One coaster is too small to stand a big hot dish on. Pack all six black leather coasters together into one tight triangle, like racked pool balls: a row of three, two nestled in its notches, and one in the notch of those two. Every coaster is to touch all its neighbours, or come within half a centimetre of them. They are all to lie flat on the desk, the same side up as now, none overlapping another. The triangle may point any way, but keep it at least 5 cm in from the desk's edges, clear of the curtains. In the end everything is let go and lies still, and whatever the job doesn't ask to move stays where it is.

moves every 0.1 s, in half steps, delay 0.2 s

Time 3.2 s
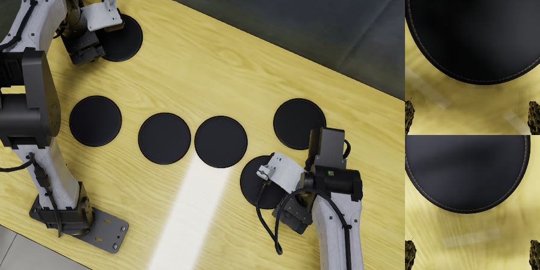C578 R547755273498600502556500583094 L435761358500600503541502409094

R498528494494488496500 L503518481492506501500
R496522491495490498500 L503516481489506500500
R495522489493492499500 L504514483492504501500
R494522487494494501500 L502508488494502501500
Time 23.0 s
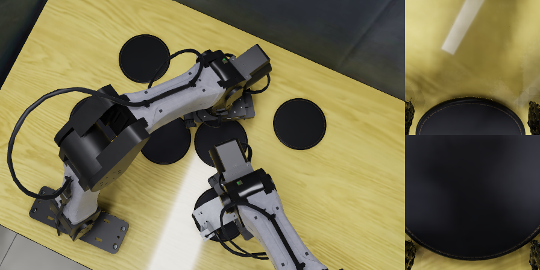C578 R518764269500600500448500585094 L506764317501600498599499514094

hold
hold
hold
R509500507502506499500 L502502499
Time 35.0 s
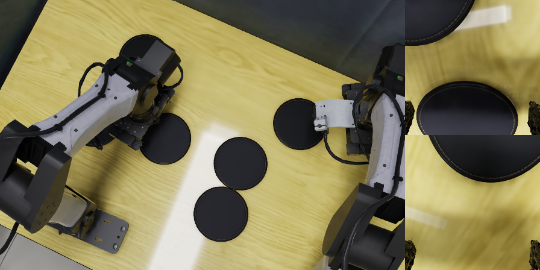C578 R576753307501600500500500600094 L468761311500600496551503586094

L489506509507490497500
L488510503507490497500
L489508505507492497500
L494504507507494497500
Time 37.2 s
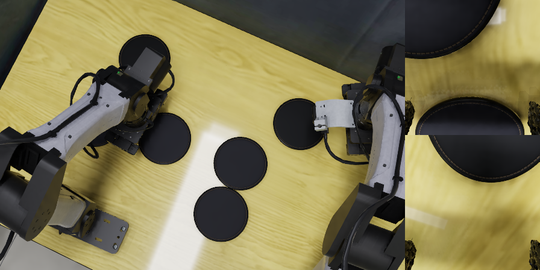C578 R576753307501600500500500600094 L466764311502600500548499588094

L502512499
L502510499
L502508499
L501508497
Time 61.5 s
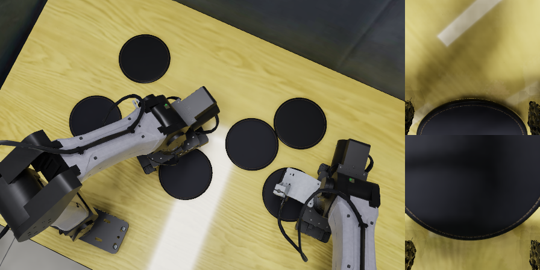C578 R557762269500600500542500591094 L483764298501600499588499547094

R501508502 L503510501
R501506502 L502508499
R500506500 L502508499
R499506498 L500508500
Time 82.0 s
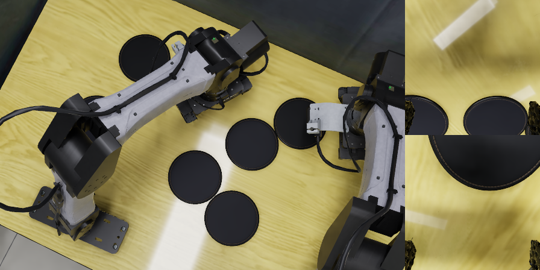C578 R573752306502600504506496600094 L505747318498600501586501551094

R503512486493500503500 L533550481500466500500
R503514486493500503500 L527556477498466501500
R503514488494500502500 L521560473497470503500
R502510488 L508552479495478504500
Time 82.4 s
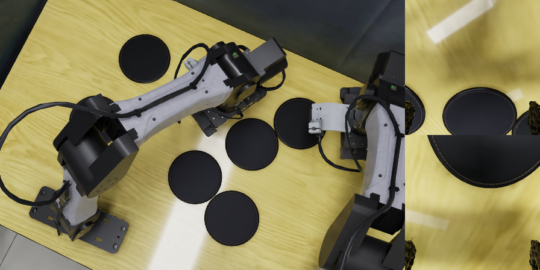C578 R574753306502600503507497600094 L512751315501600501579498561094

R502510488 L503550486497478503500
R502510488 L502550488497478503500
R502510488 L501552487497478503500
R500510489 L499546487498484505500
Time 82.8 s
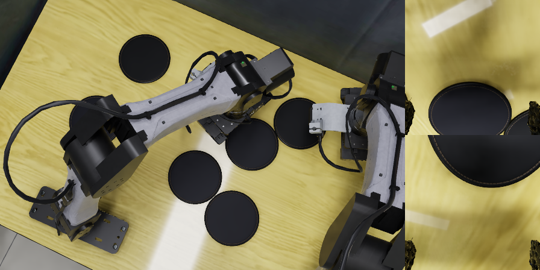C578 R574753305502600503507497600094 L515754313503600501573497568094

R498510490 L496546486498488505500
R496508491 L495548489496492506500
R497506493 L493550488497494508500
R497506493 L491550489497496508500
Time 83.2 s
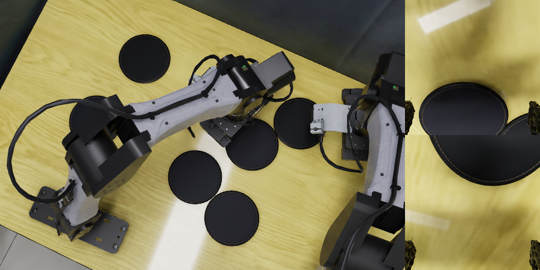C578 R575753305502600502507498600094 L516757313504600502570496572094

R497504493 L488548488497496508500
R498502494 L488542488497496508500
L489538489497496508500
L489536489497496508500
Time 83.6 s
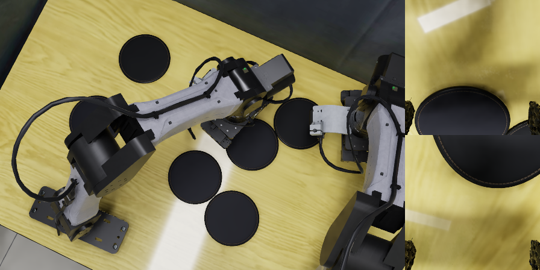C578 R575754304502600501507499600094 L516759313504600502570496572094

L486534488497496508500
L486534488497496508500
L486534487497496508500
L489528489497496508500
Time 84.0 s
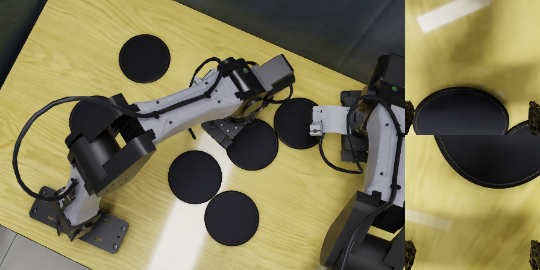C578 R575754304502600501507499600094 L516760313504600502569496572094

L494516496
L498506501
hold
hold
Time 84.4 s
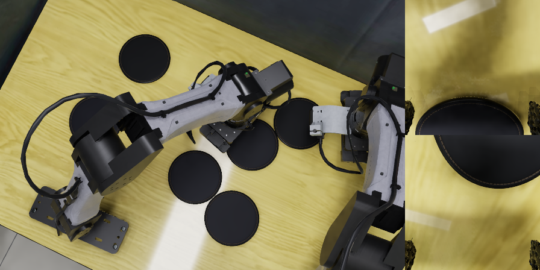C578 R575754304502600501507499600094 L515763311501600500568499573094

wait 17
L499504498
L501508497
L501512497500502500500
L504512498
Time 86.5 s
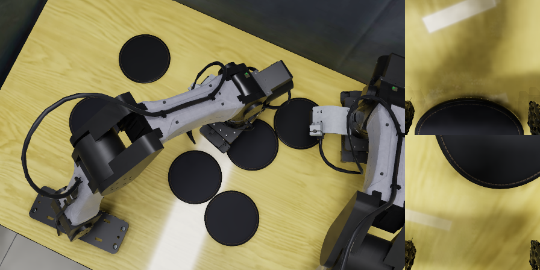C578 R574754304501600501507499600094 L515764311501600499568500573094

L506510499
L508508503
L510506502
L510506502
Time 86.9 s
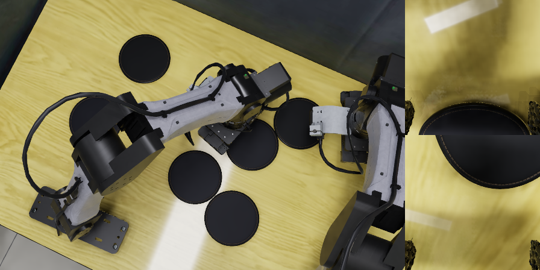C578 R574754304501600501507499600094 L514765310500600499568501573094

L507506501
L507506501
L507506501
L504504500
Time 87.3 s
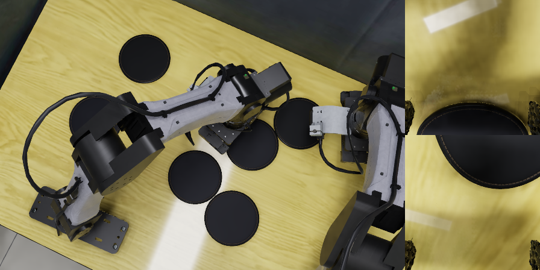C578 R574754304501600501507499600094 L514765311501600499568500573094

L504502500
hold
hold
hold
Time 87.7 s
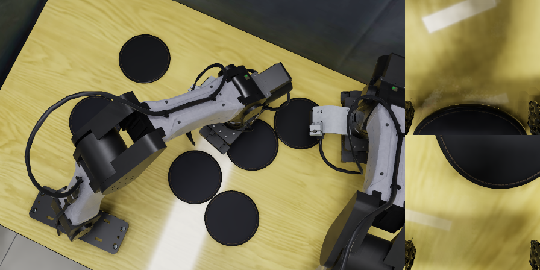C578 R574754304501600501507499600094 L515766310501600499569500573094

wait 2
L506498493500504500500
L509498485500506500500
L511498480500514500500
L513496479500522500500
L513496479500530500500
L512496477500536500500
L508496483500528500500
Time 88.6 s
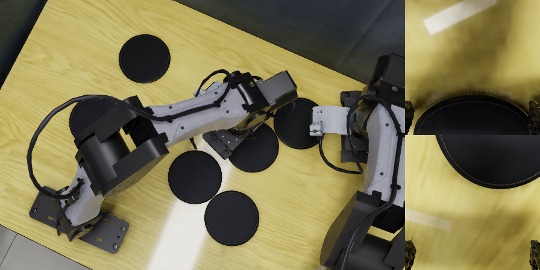C578 R574754304501600501507499600094 L517766307501600499575500566094

L509496485500528500500
L507496486500528500500
L509496481500530500500
L508496483500524500500
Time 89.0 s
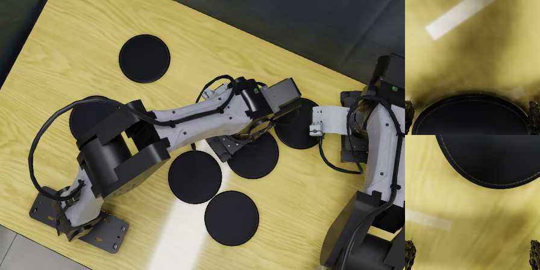C578 R574754304501600501507499600094 L518766305501600500583499556094

L507496486498524501500
L505498487498526501500
L505498487498526501500
L503496488498524501500
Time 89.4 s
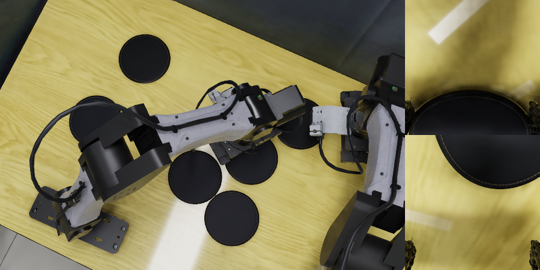C578 R574754304501600501507499600094 L520766303501600500589499545094

L503496492500516500500
L500496496500510500500
L501496497
L499496498
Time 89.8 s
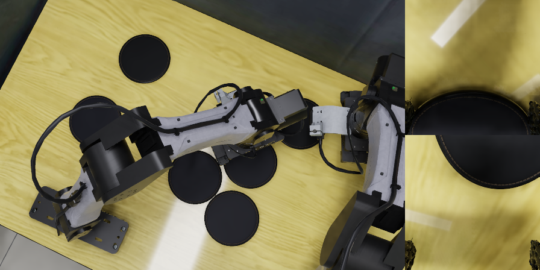C578 R574754304501600501507499600094 L520766301501600500593500537094

L499496498
hold
L499496498
hold
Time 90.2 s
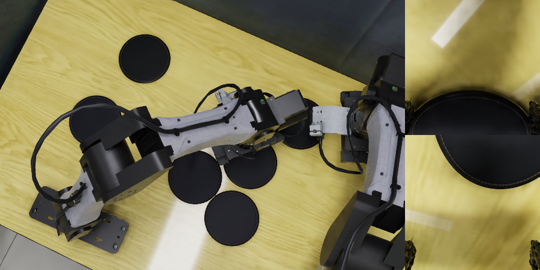C578 R574754304501600501507499600094 L520766301501600500593500535094

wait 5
L501496497498510501500
L502496495498518501500
L503496492500526500500
L504496489500532500500
